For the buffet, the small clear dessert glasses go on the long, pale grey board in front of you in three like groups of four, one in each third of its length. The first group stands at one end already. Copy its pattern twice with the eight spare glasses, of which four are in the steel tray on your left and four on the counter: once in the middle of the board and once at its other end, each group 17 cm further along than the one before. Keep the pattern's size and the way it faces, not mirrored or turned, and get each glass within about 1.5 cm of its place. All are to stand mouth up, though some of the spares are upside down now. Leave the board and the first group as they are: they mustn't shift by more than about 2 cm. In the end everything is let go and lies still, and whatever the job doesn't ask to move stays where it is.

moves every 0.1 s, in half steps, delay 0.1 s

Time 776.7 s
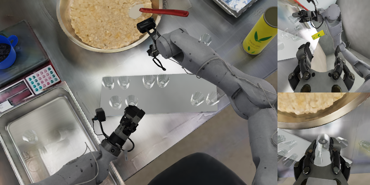C573 R519775384477591534586503552043e597717311 L505745312558482580523410463077e436692232

R510480465492496529490 L503500502
R512478459491494533490 L505500503
R512478455490492535490 L508500503
R515480454489492534490 L508500503
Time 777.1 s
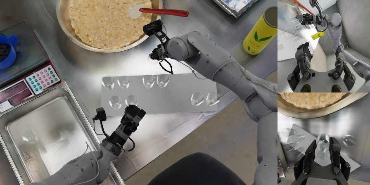C573 R519771376457586527580523555043e608720308 L506745313558482580523410463081e437692232

R514480456489494534490 L505500503
R516480457490494532490 L505500503
R514480456490494532490 L505500503
R514480456489494534490 L507500505
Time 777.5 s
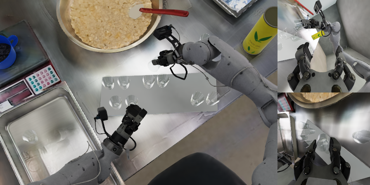C573 R521766366435574517568546556043e621723302 L507745313558482580523410463081e437692233

R514480453490494535490 L505500503
R515482454490494532490 L505500503
R515482454490494532490 L505500503
R514480456490494532490e537508465 L507500505
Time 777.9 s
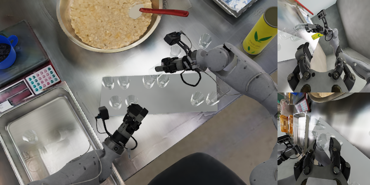C573 R522760356418557508551566555043e631724296 L508745314558482580523410463081e438692233

R514484453488494531490e534508465 L508500503
R511482454489494534490 L506500502
R512484455489492534490 L505498503
R512482455487492532490 L505498503
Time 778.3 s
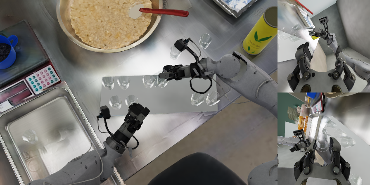C573 R524755346406535500530580552043e638725290 L509745315558482580523410463081e439692234

R512482455487494532490 L507500505
R512482455490494532490 L505500503
R511484454490494532490 L505500503
R508482454487494532490 L505500503e510494510
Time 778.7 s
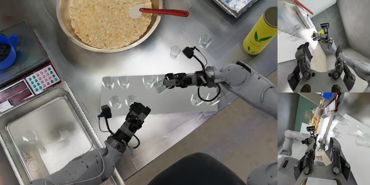C573 R526750337401511492506588546043e642726285 L510745315558482580523410463081e439693235

R504482453488492531490 L507500505e510494510
R500484456490494527490 L505498503
R499488467492496521490 L502498501
R491492474495498514490 L502498501
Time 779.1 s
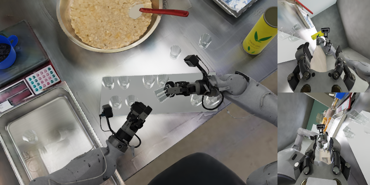C573 R527746328401490488486591540043e642728282 L511745316558482580523410463081e441692236

R485494480497498508490 L503498502
R483494483498498506490e491524489
R486496488e491524489
R488496489498500506490 L502500501
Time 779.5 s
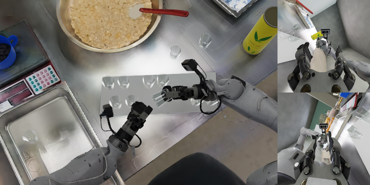C573 R524745324402485487481591538043e641732280 L511745316558482580523410463081e441692236

R491496489
R491496489499500504490
R491496489499500504490 L502500501
R493496493
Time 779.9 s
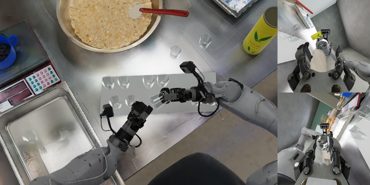C573 R523745322403482487478590537043e641734279 L512745316558482580523410463081e441692236

R495498497
hold
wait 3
L511500508
L522500513
